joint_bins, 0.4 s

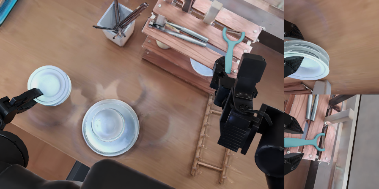R joints -28 -33 32 -126 -95 58 -71, 469 -70 391, 68 19 -70, 27 -96 0, 42. L joints 44 18 34 -87 92 45 -7, 148 425 87, 66 -22 -72, 69 -22 69, 35. Camera 164 22 1275, 14 8 -99, 49 -87 0

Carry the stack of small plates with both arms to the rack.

128 128 128 128 128 128 128 105 136 132 125 120 139 122 133 0
